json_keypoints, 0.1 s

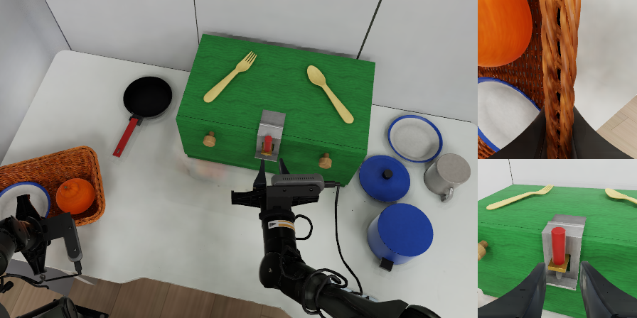R 364 -45 220, 95 22 -21, 22 -97 -1, 29. L 173 424 74, 27 20 -94, -84 -43 -33, 11. Camera 12 -48 990, 42 8 -91, 20 -98 0
{"right": {"points": [249.3, -71.1, 245.8, 358.1, -20.7, 220.6, 369.1, -68.7, 220.1]}, "left": {"points": [140.6, 400.6, 186.9, 160.3, 417.5, 68.7, 186.1, 430.8, 78.9]}}

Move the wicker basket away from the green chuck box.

{"right": {"points": [249.3, -71.1, 245.6, 358.2, -21.3, 220.6, 368.9, -68.2, 220.2]}, "left": {"points": [142.6, 400.8, 186.0, 165.6, 418.8, 69.2, 182.5, 427.3, 75.5]}}
